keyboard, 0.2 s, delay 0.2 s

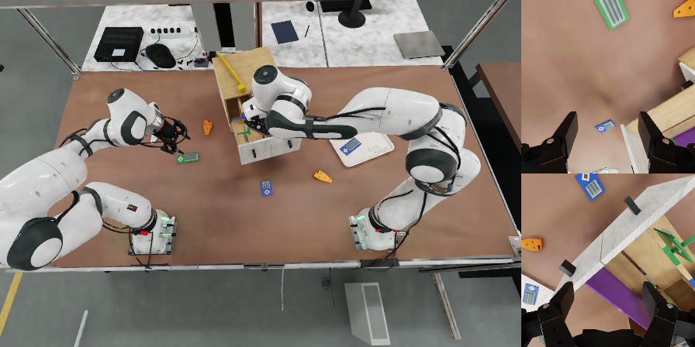R 28 862 594, 7 99 16, -88 -1 47, 80. L -348 926 557, 34 94 4, 35 -17 92, 66. Camera 1192, -2 91 41, 100 2 0

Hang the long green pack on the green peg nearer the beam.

R> a11 f1 w3 e4 L> a10 f21 w8 k1 q3 l2 x1
